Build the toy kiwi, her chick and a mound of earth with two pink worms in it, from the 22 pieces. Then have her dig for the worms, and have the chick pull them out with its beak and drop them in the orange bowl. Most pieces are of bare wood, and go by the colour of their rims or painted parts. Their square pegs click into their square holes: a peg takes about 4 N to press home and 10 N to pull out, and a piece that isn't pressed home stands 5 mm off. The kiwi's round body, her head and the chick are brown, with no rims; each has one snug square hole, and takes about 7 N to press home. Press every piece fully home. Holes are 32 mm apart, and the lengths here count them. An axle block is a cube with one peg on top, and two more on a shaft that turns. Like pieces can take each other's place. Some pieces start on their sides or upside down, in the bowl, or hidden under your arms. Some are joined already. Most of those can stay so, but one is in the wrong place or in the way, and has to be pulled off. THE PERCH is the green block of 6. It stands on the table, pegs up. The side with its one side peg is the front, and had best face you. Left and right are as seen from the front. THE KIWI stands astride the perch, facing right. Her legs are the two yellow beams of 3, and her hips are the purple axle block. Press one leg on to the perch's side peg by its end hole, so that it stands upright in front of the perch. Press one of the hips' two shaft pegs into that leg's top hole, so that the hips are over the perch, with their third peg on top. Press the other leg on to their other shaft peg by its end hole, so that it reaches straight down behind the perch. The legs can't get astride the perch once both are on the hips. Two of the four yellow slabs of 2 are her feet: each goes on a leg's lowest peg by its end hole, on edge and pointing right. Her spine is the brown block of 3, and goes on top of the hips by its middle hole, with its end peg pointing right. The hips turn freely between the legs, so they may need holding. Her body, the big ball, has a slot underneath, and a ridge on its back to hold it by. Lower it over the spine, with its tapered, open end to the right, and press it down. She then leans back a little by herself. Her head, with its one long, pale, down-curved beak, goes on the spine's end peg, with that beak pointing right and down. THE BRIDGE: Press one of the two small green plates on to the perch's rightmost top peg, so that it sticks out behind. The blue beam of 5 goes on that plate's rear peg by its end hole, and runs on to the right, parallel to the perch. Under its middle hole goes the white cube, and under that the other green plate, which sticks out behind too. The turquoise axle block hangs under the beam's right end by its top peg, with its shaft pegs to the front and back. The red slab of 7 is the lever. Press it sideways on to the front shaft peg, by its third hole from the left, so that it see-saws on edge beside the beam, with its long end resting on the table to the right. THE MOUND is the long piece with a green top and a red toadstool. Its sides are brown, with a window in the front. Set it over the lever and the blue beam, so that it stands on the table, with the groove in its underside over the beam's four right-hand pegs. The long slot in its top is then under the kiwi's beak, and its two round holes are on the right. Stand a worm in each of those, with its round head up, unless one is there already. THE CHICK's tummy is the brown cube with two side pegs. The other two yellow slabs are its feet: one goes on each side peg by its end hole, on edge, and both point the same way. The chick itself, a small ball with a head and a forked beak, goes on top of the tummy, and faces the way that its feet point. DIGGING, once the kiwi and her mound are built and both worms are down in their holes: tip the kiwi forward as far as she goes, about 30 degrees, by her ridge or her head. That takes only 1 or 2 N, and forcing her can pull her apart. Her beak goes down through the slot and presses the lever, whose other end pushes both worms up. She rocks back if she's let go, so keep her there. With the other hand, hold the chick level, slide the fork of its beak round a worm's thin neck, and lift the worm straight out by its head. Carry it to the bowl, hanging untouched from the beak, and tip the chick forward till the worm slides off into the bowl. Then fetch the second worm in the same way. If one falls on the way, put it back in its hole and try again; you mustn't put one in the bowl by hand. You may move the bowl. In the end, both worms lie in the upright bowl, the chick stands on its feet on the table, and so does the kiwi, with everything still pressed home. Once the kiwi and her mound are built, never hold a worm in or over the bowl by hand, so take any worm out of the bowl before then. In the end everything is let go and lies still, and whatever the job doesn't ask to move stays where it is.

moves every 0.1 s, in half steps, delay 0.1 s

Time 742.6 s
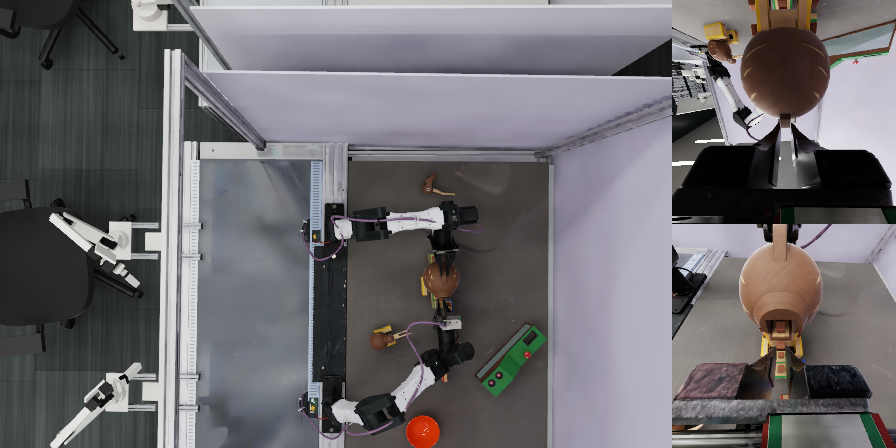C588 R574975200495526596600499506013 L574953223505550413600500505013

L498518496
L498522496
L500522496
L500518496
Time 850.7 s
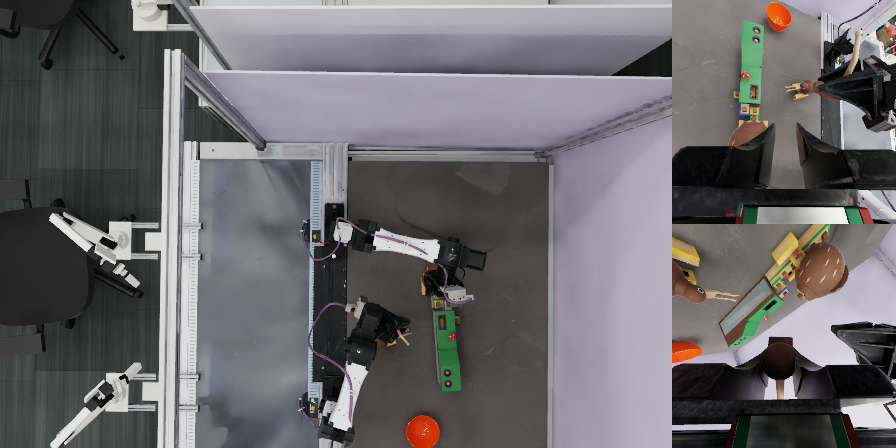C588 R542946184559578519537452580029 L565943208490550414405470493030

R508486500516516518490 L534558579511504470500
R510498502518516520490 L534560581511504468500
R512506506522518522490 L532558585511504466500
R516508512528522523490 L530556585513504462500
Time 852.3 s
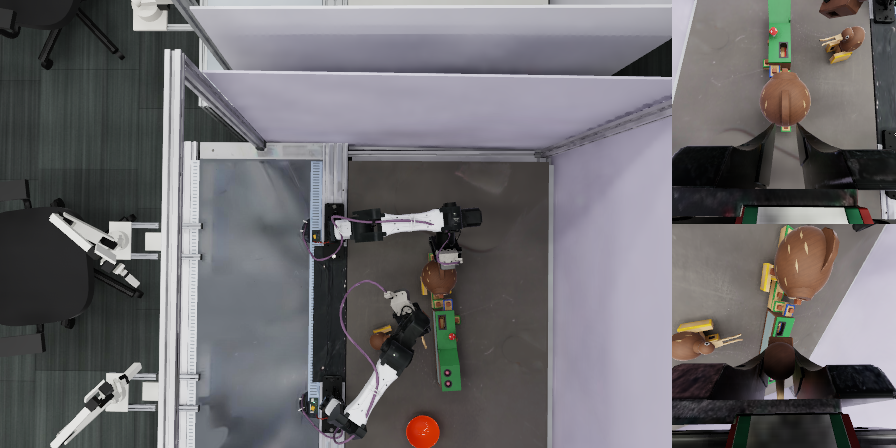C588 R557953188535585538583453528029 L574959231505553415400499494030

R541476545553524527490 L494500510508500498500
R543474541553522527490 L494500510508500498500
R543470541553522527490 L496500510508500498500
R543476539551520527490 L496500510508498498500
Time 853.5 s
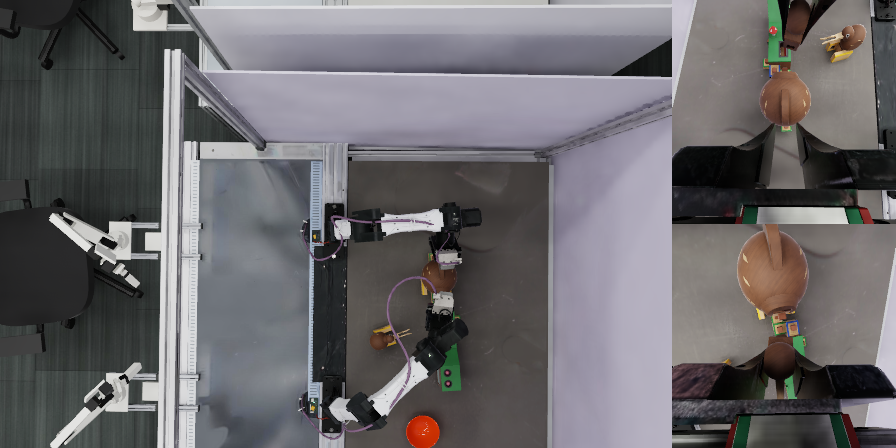C588 R572965192518580557598486489029 L573959231505554416400500494030

R508502518510502510490 L496500510508500500500
R508498516510500508490 L498502508508498500500
R506494516510500506490 L498502508506498500500
R504492514510500506490 L498500508506498500500
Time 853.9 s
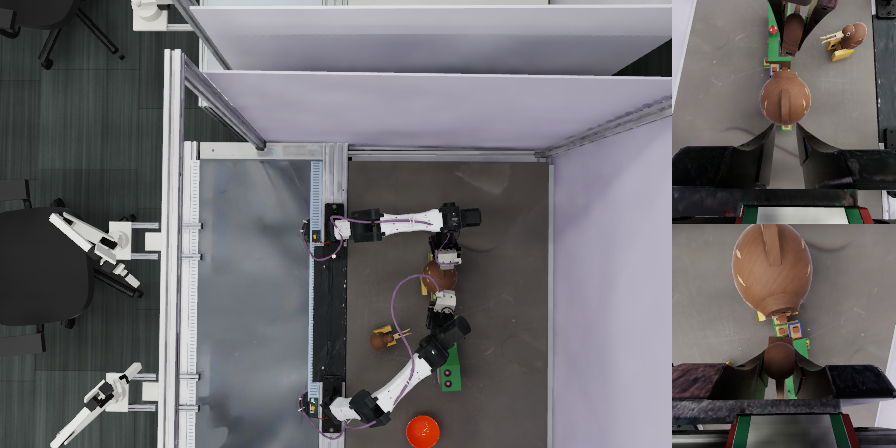C588 R572969193515581556599490488029 L573959232505554416400500494030

R504494514508500506490 L496500508
R504498514508500508490 L496500508
R504494512508500506490 L496500508
R502490512508500506490 L496500508
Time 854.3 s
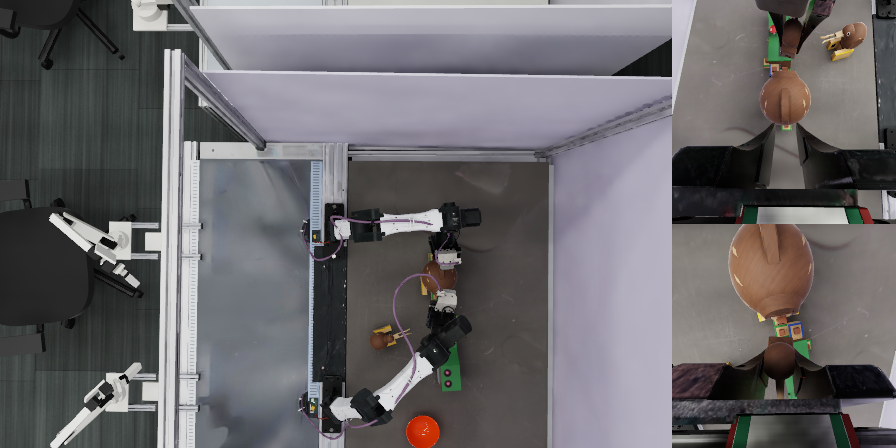C588 R573971193514582556599492488029 L573959232505554416400500494030

R500482510508500504490 L498500506
R500482512508500504490 L498500504
R500482512508500504490
R500482512508500504490
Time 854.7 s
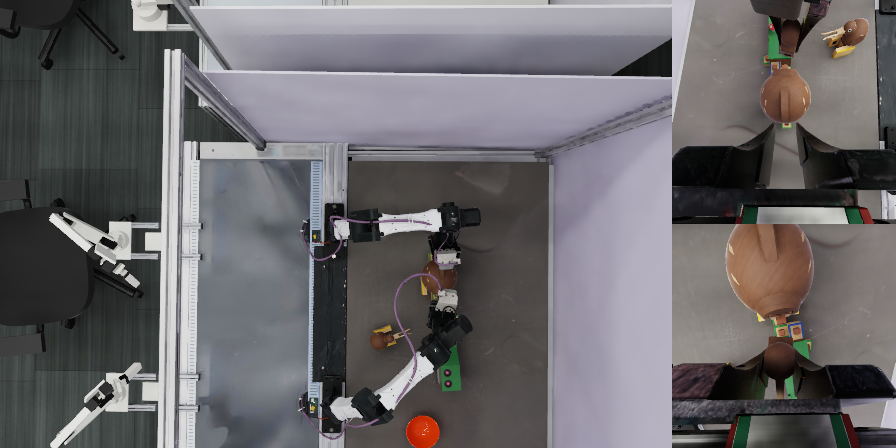C588 R573972193514582555599492487029 L573959233506556417400501494030

R498484510508500504490
R498484510508500504490
R498484510508500504490
R498484510508500504490
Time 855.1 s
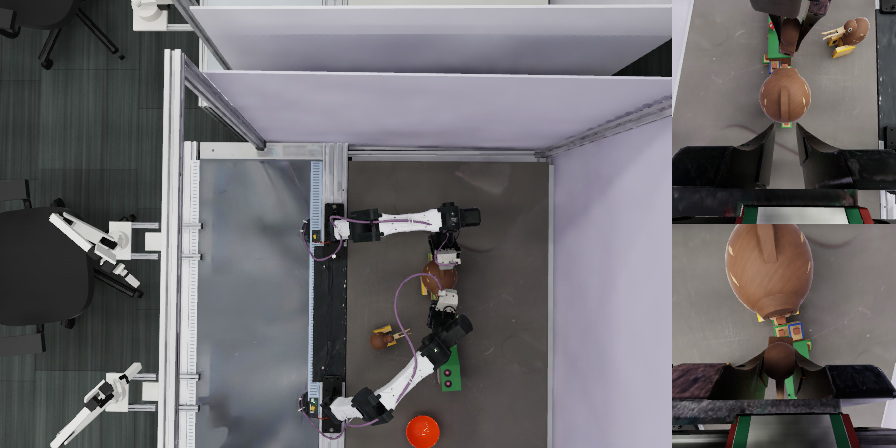C588 R573972193514582555599492487029 L573959233506556418400501494030

R498484510508498504490
R498484510508498502490
R500484510508500502490
R500488508506500502490
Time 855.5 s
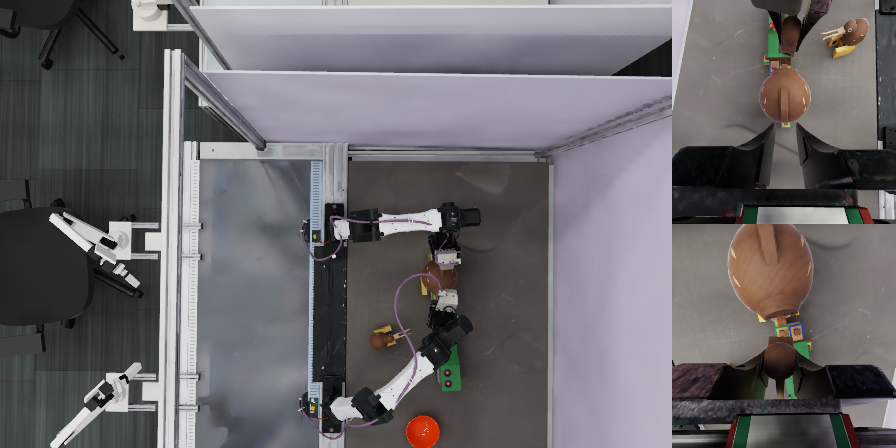C588 R573971194513582556599493487029 L573959233506556418400500494030

R500486508506500502490
R500488508506500502490
R500486508506500502490
R500488508506498502490
R500486508506498502490
R500486508506498502490
R502488506506500500490
R502488506
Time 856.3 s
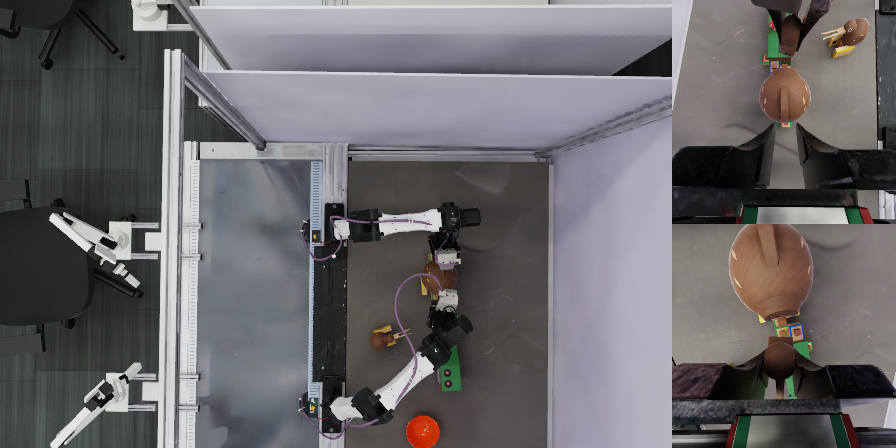C588 R573971194513581557599493487029 L573959233506556418400500494030

R500490506
R500490506
R502490506
R500490506 L502504498
R502490506 L504506494
R502490506 L504508490500502498500
R502490506 L504512484
R500490506 L502514482
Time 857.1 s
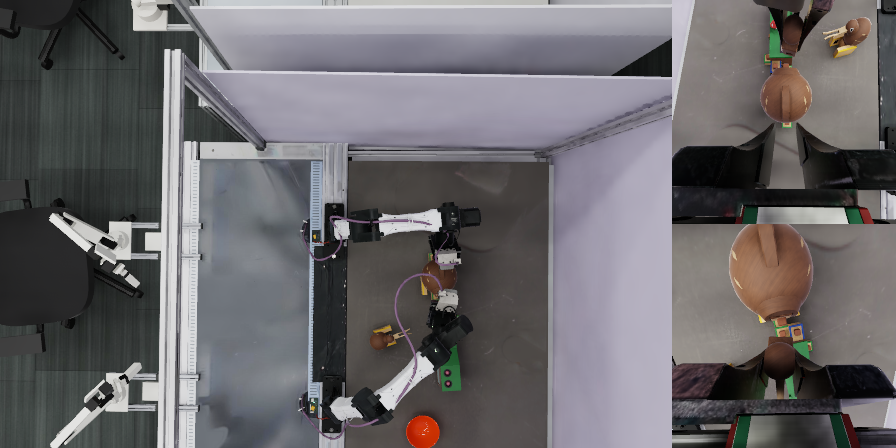C588 R573971194513581557599493487029 L574960233506556418400501493030

R500490506 L502514478
R500490506 L500512476
R502490506 L500510476
R502490506 L500510476
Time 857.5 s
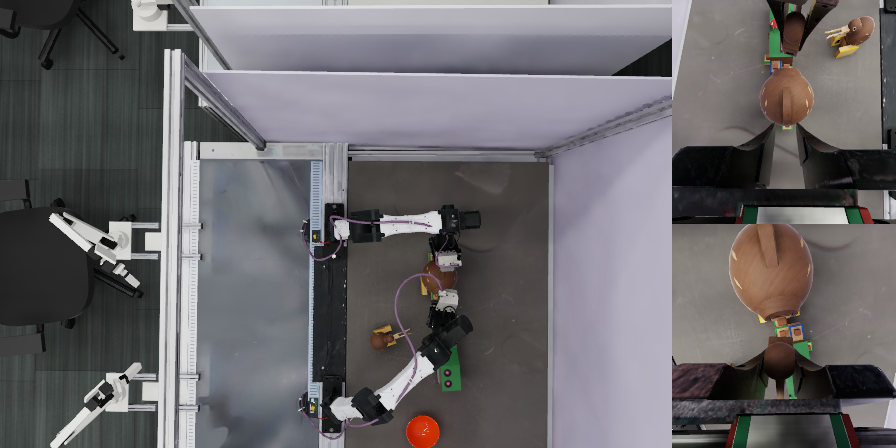C588 R573971194513581557599493487029 L574962231506556418400501493030

R502490506 L502508476
R502490504 L502508478
R502490504 L502508478
R502492504 L500510478
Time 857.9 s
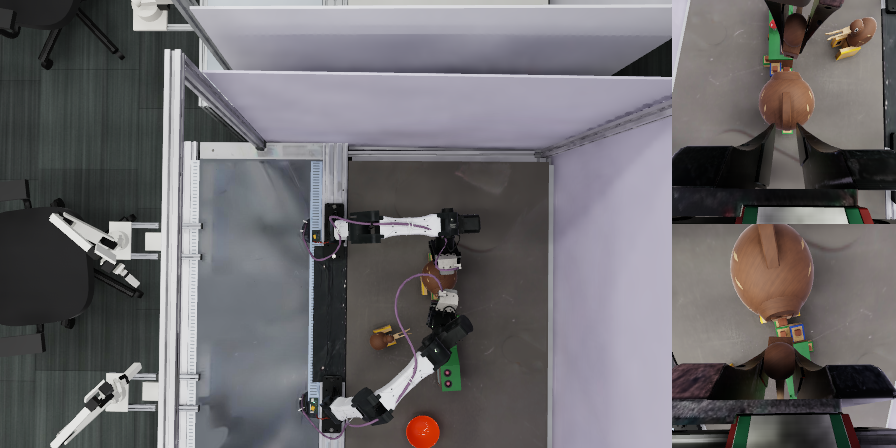C588 R572971194512581557599494487029 L574963229506556418400501493030

R504492504 L500506482
R504492504 L500504486
R504492504 L500500490
R502492504 L498500492
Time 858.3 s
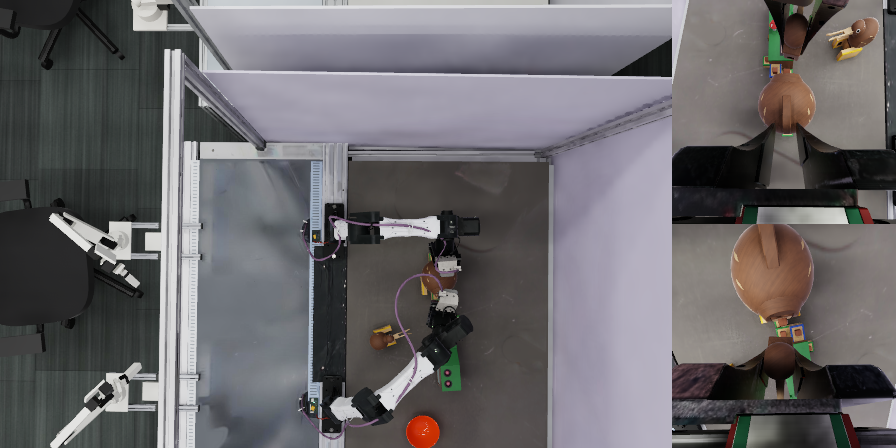C588 R572971194512581557599494487029 L574964227506556418400501493030

R502490504 L496500492
R504492504 L496500492
R502492504 L496502492
R502492504 L496502492
R504492504 L496502492
R504492504 L496500492
R502492504 L496500492
R504492504 L496500492
R504492504 L496500492
R504492504 L496500492
R502492504 L496500492
R504492504 L498500494
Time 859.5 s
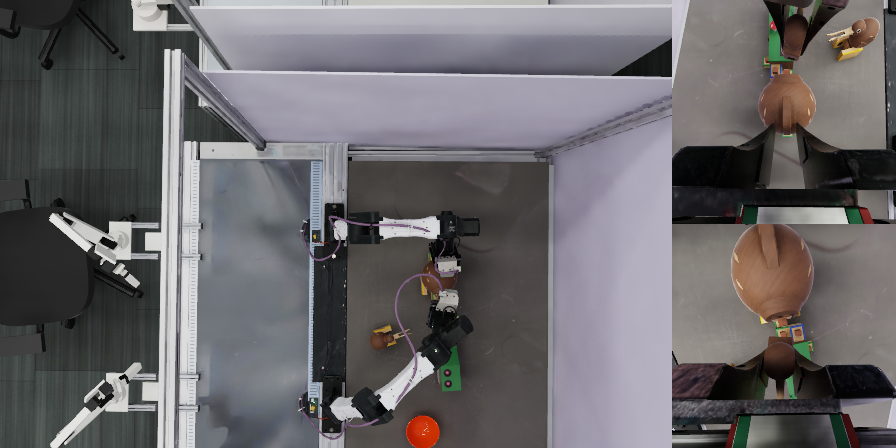C588 R572971194512581557599494487029 L574964227506556418400501493030

R504492504
R502492502
R502492502
R502492502
R502492502
R502492502
R502492502
R502494502
R502494502
R500494502
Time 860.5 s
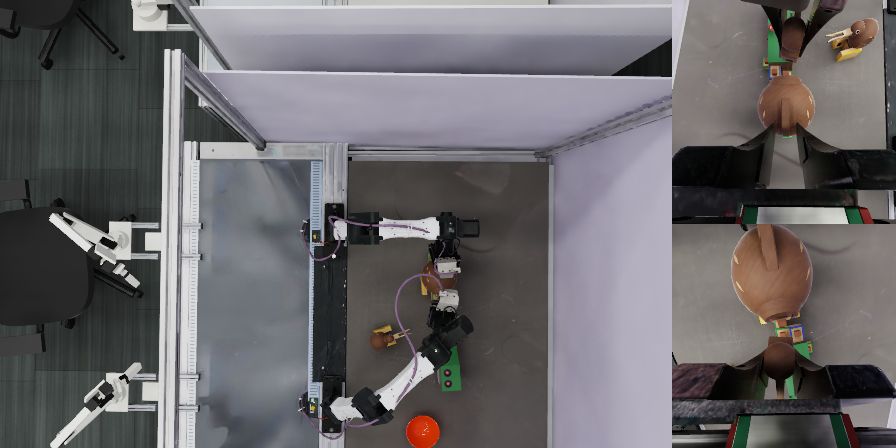C588 R573971194512581558599494487029 L574964226506557418400501494030

R500494500 L500502500498500500469
R500494500 L500502500498500500469
R500494500 L500502500498500500481
R500494500 L502500500498500500488
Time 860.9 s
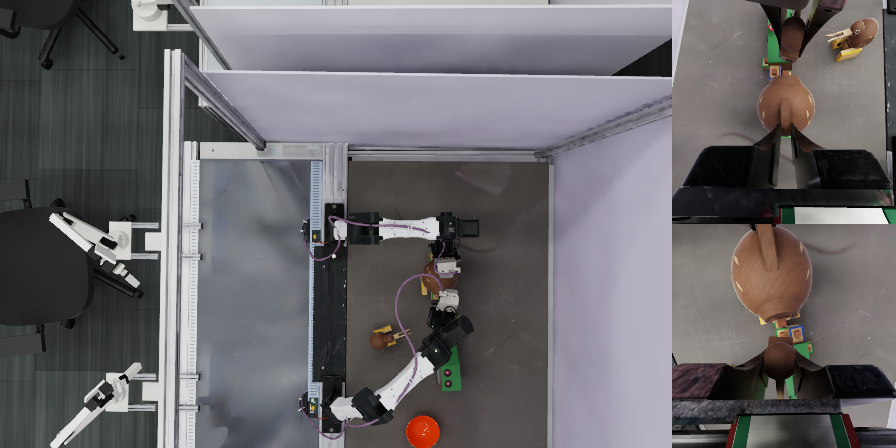C588 R573971194513580558599494487029 L574964226506556418400501494013

R500494500 L502500500498500500488
R500494500 L502502500498500500488
R500494500
R500494500
R500494500
R500494500
R500494500
R500494500
R500494500
R500494500
R500494500
R500494500
R500494500
R500494500
R500494500
R500494500
R500496500
R500496500
R500494500
R500496500
R500496500
R500496500
R500496500
R500496500
R500496500
R500496500
R500496500
R500500506
R500506510
R500510514
R500514518
R500516516
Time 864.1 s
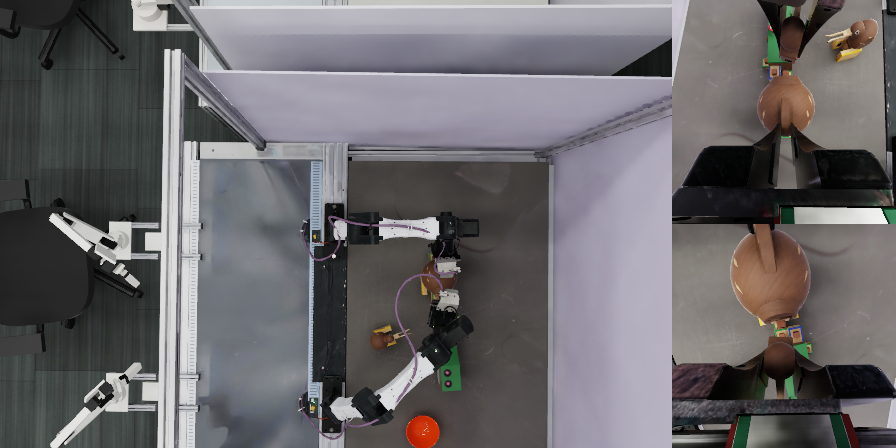C588 R573970195513580559599494486029 L574964226506556417400501493013

R500518514
R498520516
R498522516
R496522518
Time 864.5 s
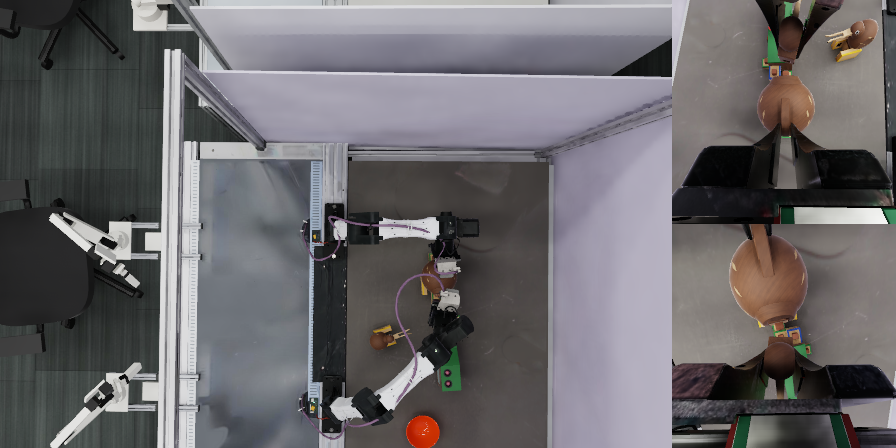C588 R574970195514579559599493485029 L574964226506556417400501493013

R496522518
R496524516
R496526514496498504490
R496528512494498504490
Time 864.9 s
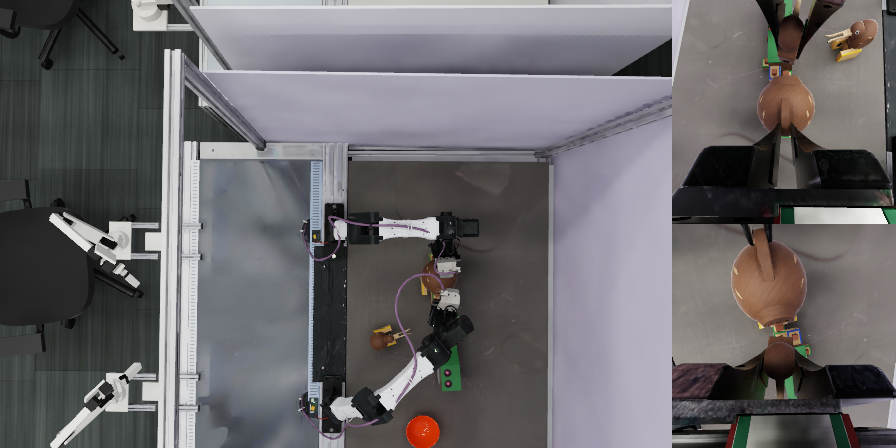C588 R574969196515579560599493485029 L574964226506556417400501493013

R496528512494498504490
R496532510494498504490
R494536508494498506490
R492538508492498506490
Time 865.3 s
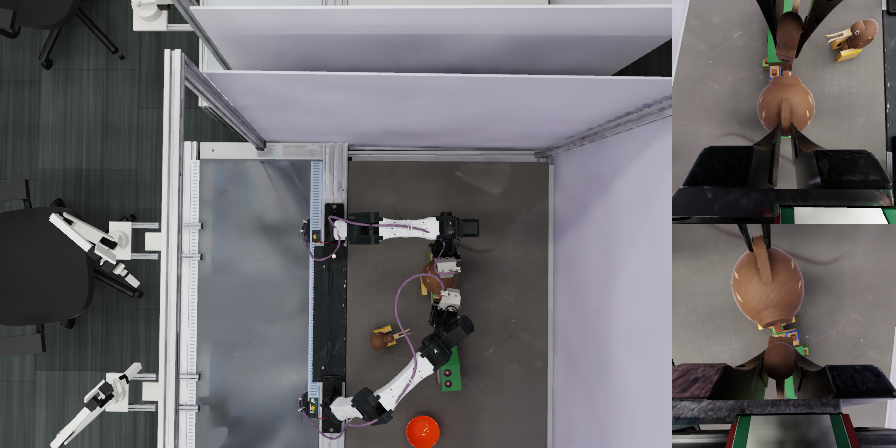C588 R574968197515578561599492485029 L574964226506556417400501493013

R492538508492498506490
R492538508492498506490
R492538508492498506490
R492538508492498506490
R492536508494498506490
R494524504494498504490
R498510500
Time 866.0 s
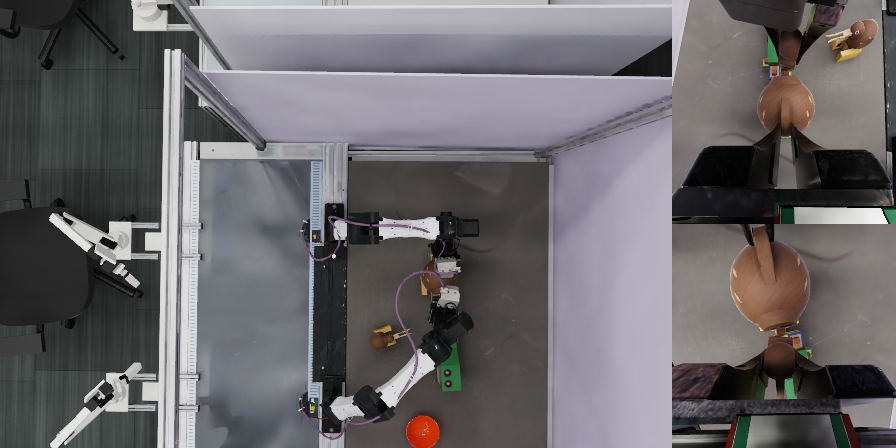C588 R574972198513580559599494486029 L574964226506556417400501493013

hold
R500500496
R500500496
R500500496
R500500496
R498502494
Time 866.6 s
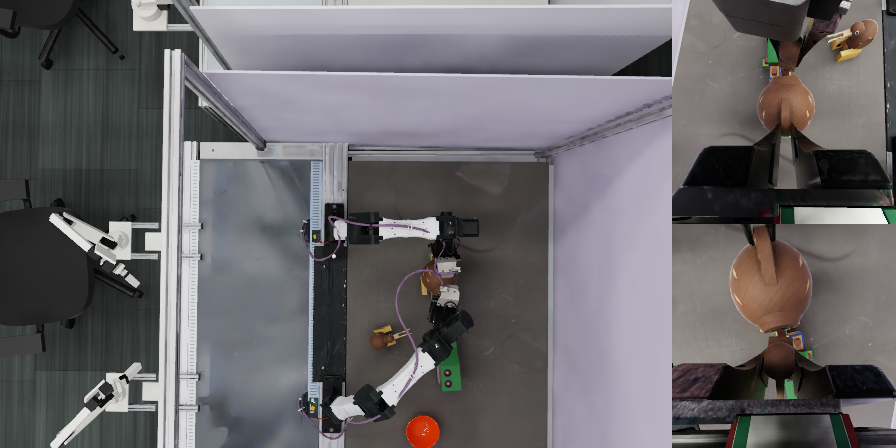C588 R574972198513579559599494487029 L574964226506556417400501493013

R498504494
R498504494
R498504494
R498504494
R500506496
R502508500
R504510498
R506512498
R506512496
R508512494498502498490
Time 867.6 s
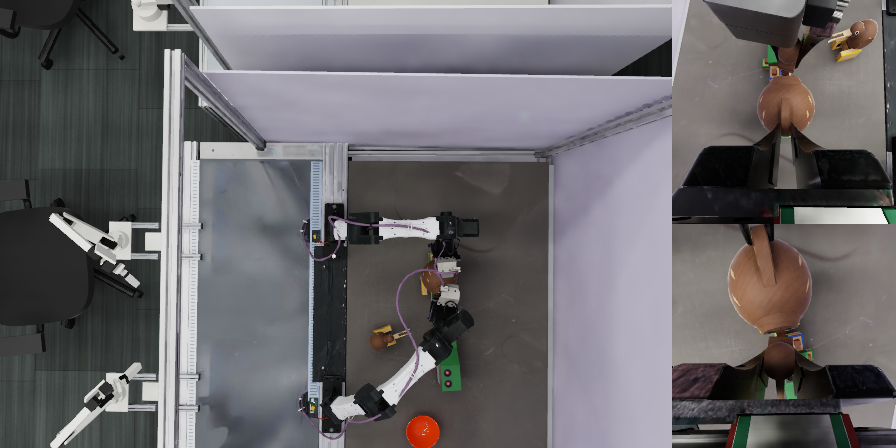C588 R574973199512580559599495487029 L574964226506556417400501493013

R510514494
R512518494
R514520494
R514524492
R514524492
R514524494
R512524494
R512524494
R512524492
R512524494
R512524494
R510524494
R512524494
R512524494
R512524494
R512524494
R506516494
R500506494
R502510494
R504516492
R510518490494502502490
R510522490494504506490
R512526490494504506490
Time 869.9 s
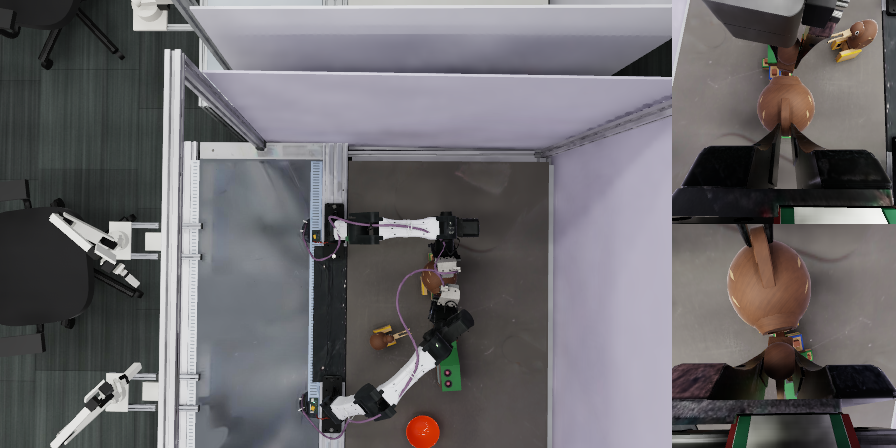C588 R574973199513580559599494487029 L574964226506556417400501493013

R516528488494504504490
R516532488494504496490
R518536486494502486490
R518536486494502486490
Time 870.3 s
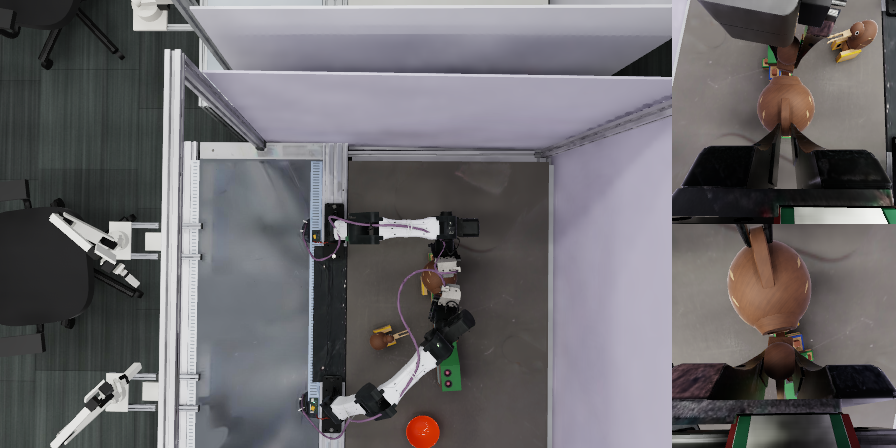C588 R574973199512579560599495487029 L574964226506556417400501493013

R518536486492502488490
R518534488490504496490
R518534488488504500490
R518534488488504500490
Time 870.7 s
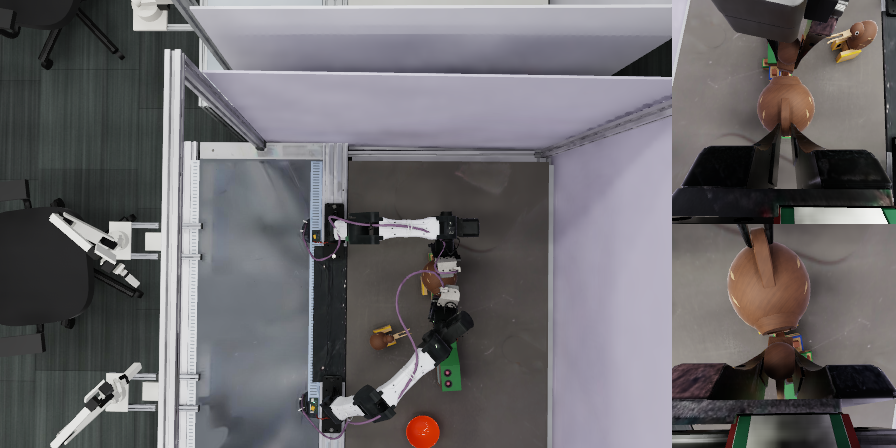C588 R574973199513578561599493487029 L574964226506556417400501493013

R518534488488504500490
R518534488490504498490
R518534488490504498490
R518534488490504498490
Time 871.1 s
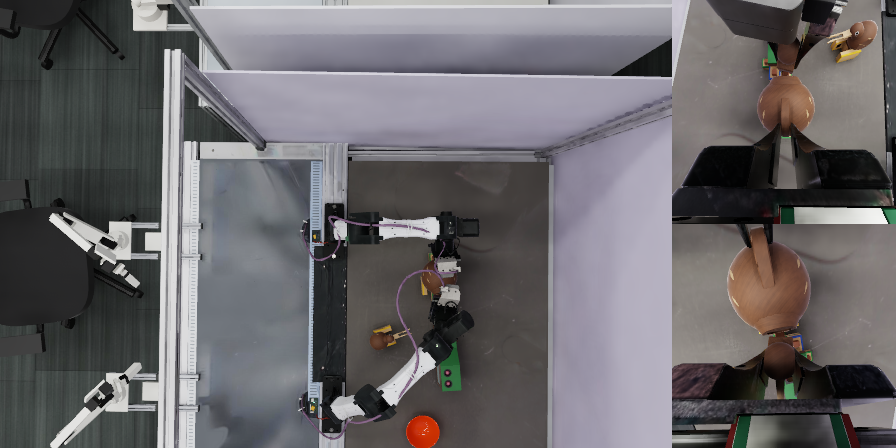C588 R574973199513579560599494487029 L574964226506556417400501493013

R518534488490504498490
R516534488490504498490
R518534488490504498490
R508520476492502500490
R497504464494500502490
R495502466
R493498466496500502490
R491498470
R490496474
R490486486
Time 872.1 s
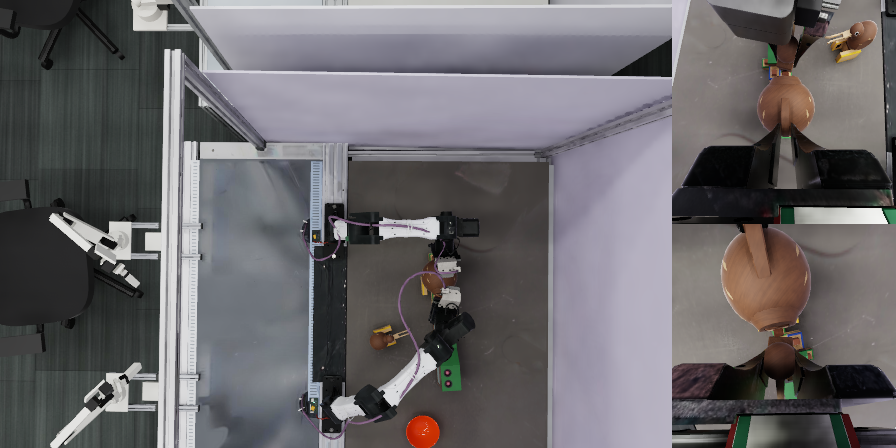C588 R575975197512580559599495486029 L574964226506556417400501493013

R490482494
R490482494
R492480492
R494480490
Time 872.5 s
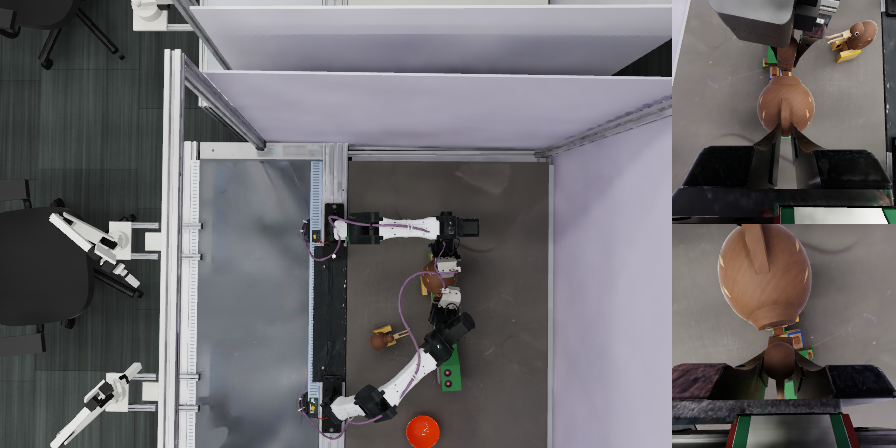C588 R575975196512580559599495486029 L574964226506555417400501493013

R494480490
R494480490
R494480490
R494480490
R494480490
R494480490
R494480492
R494480494
R496480496
R498482496
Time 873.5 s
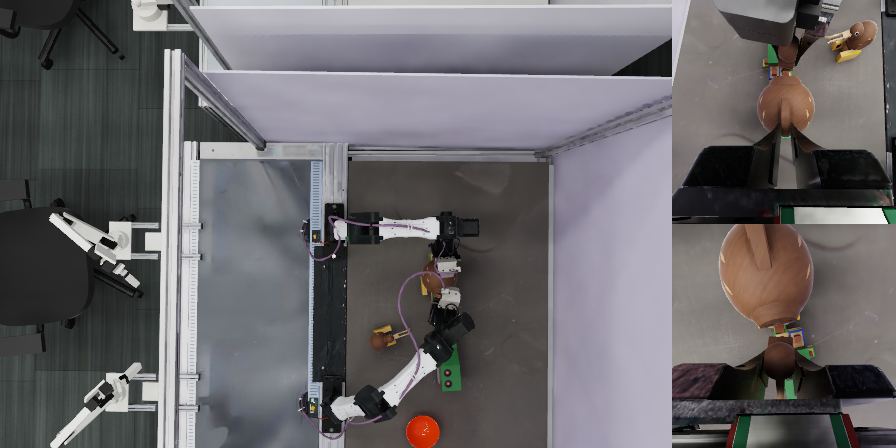C588 R574975196512581558599496486029 L574964226506555417400501493013

R498484498
R498486498
R498486498
R498486498
R498486498
R498486498
R498486498
R498486498
R498486498
R498492498
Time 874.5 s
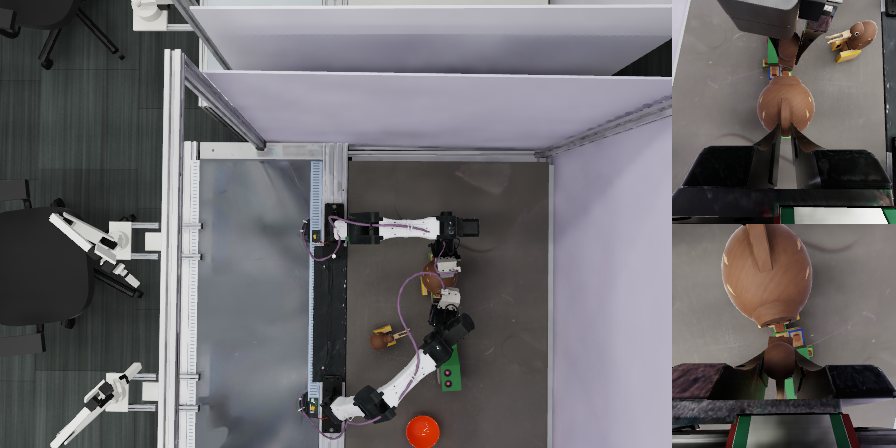C588 R574974196512580558599495486029 L574964226506555417400501493013

hold
R498506498
R498508498
R498508498
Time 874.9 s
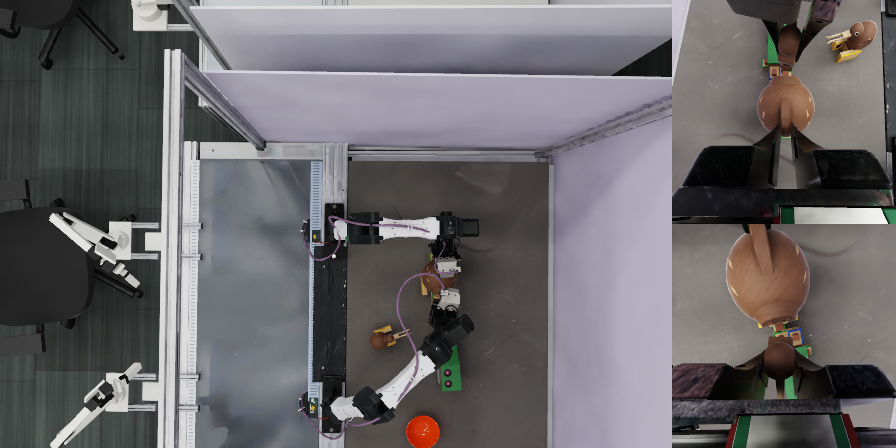C588 R574972195513580559599494486029 L574964226506555417400501493013

R498508498
R498508500
R498506500
R500506500
R500506500
R500506500
R500506500
R500506500
R500506500
R500504500
R500506500
R500504500
R500504500
R500506500
R500504500
R498504500
R498504502
R498504500
R500504500
R500504500
R500504500
R500504500
R500504500
R500504500
R498504502
R496504500
R494504500
R496504500
hold
R500498508
R500498514
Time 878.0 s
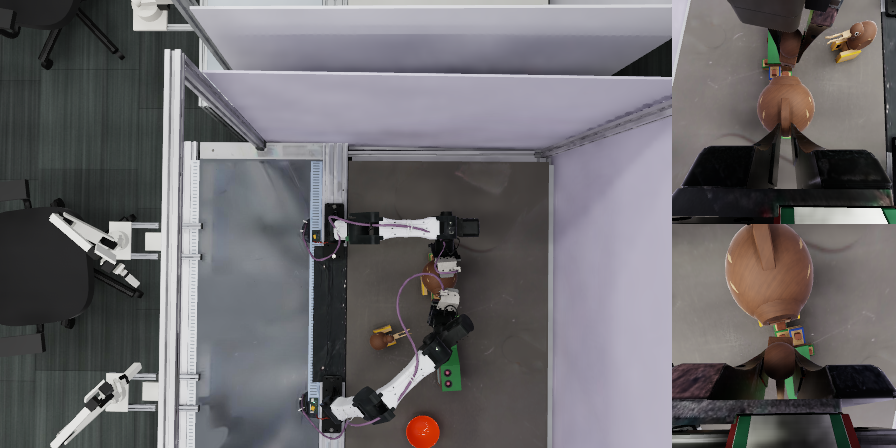C588 R573973195512580558599495486029 L574964226506555417400501493013

R500498512
R500498516
R498498520
R498500522
R498500522
R500500520
R504500518
R504500518
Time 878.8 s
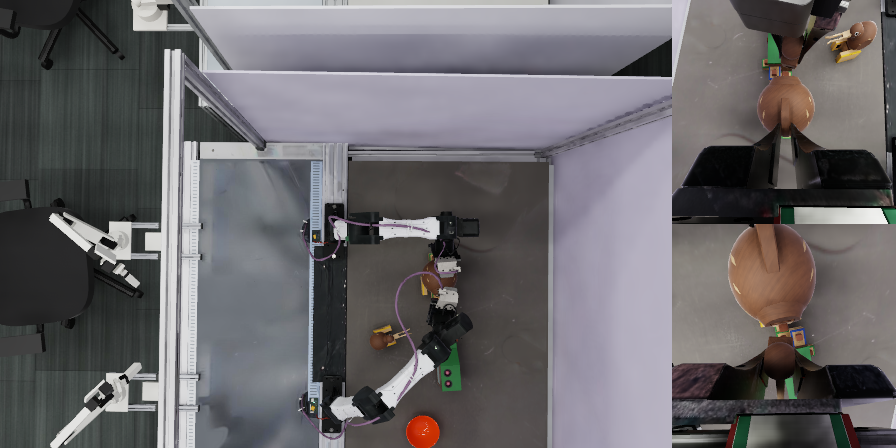C588 R573973196512581558599494487029 L574964226506555417400501493013

R504498518
R506498516
R506500514
R506502514
R504504514
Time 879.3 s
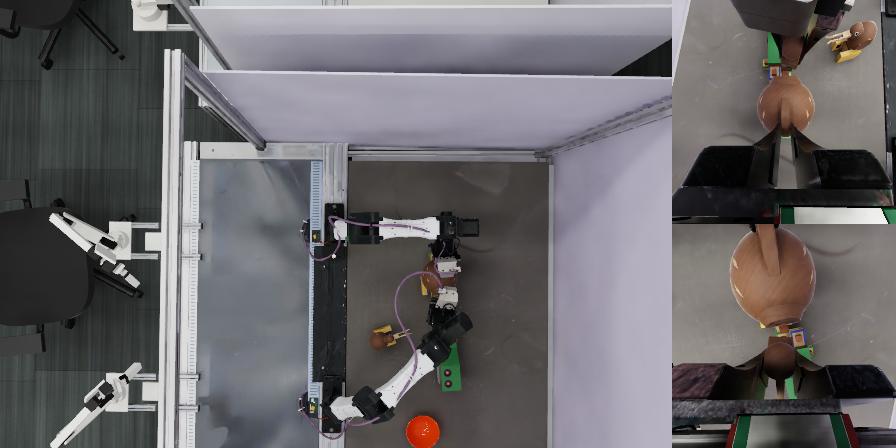C588 R573973196512580558599494487029 L574964226506555417400501493013

R504502514
R504502514
R504502514
R504502514
R504502514
R504504512
R502510508
R502514502
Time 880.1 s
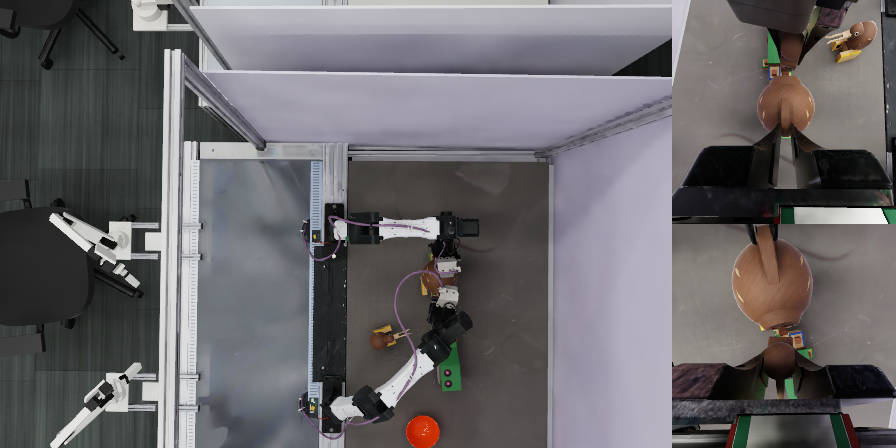C588 R573972198513580559599494487029 L574964226506555417400501493013

R502510500
R502504500
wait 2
R504504498
R504506498
R506508498
R508510496
R510514496498500498490
R512516496
R514516496
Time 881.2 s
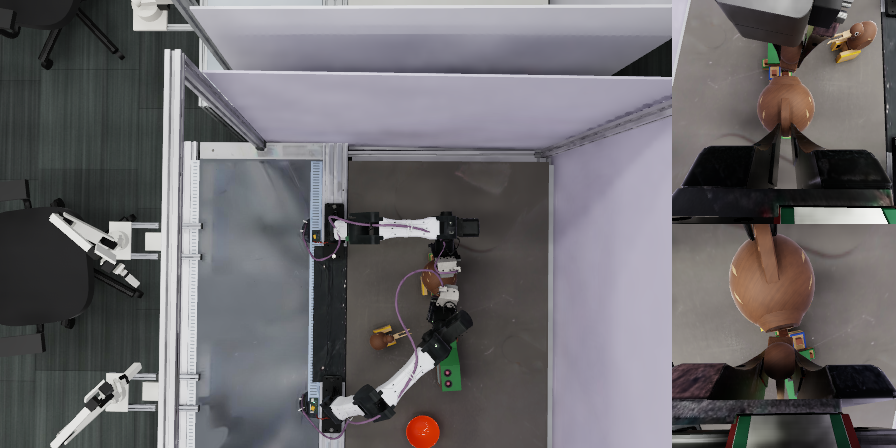C588 R573974198512580558599495486029 L574964226506555417400501493013

R516516496
R516514496
R518516496
R516516496
R516516498
R514516498
R514516498
R514516498
R514516500
R514516498
R514514500
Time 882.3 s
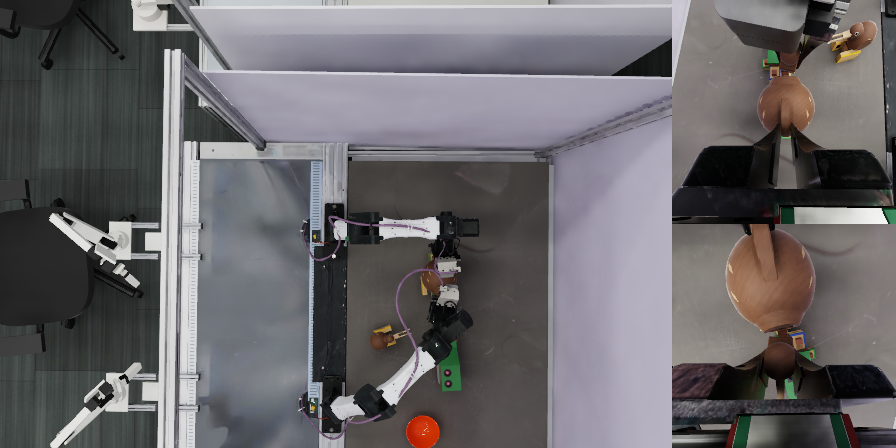C588 R574975197512581558599495486029 L574964226506555417400501493013

R512512500
R510510502
R510510502
R510510502
R510504492500500496490
R510500484498502496490
R510496476
R508496476
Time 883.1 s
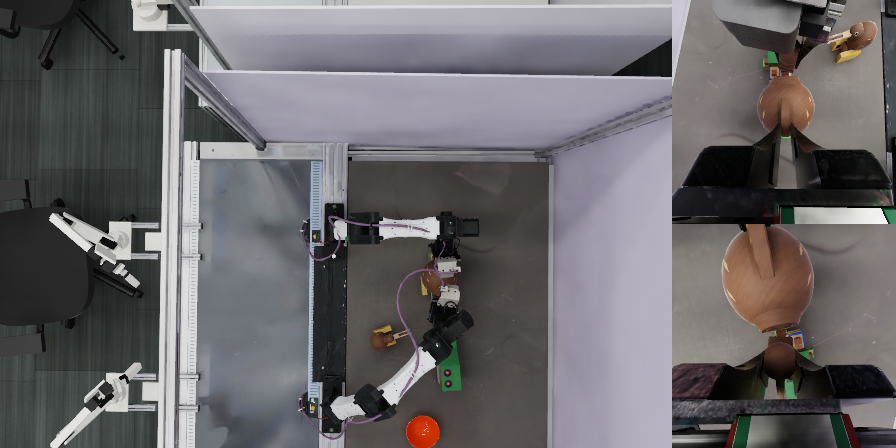C588 R574975197513581558599494485029 L574964226506555417400501493013

R500492476500498500490
R490488480502496500490
R484486486
R480482492
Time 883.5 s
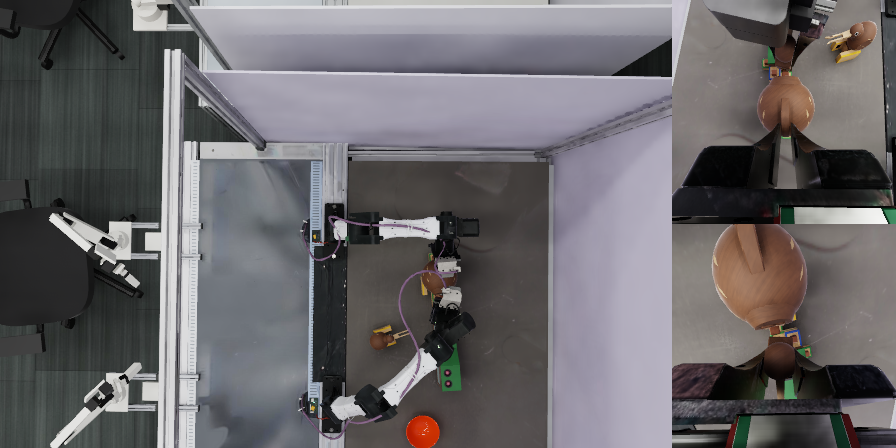C588 R575976196513581557599494485029 L574964226506555417400501493013

R482474498504496500490
R484472502504496500490
R486474500
R488472498
R488472498
R488472498
R488472498
R488472498
R488474498
R490474498
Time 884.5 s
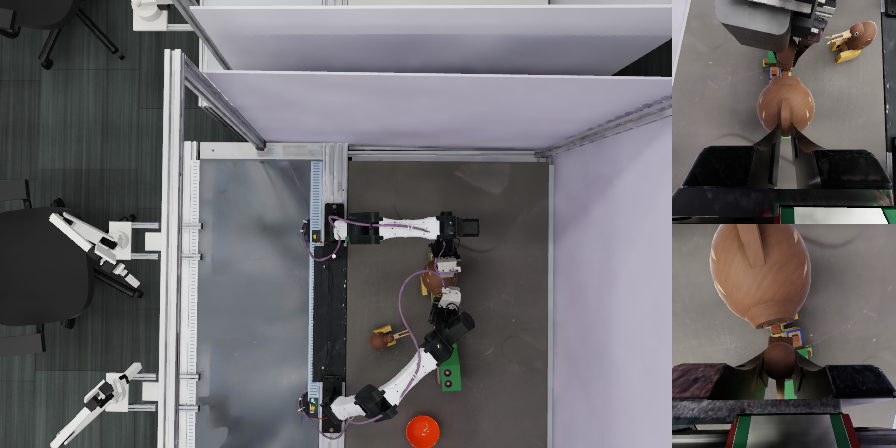C588 R575976195513581557599495485029 L574964226506555417400501493013

R490476498
R492478498
R492480498
R492478498
R494480498
R494480498
R494478498
R494478498
R494478498
R494478498
R494478498
R496480498
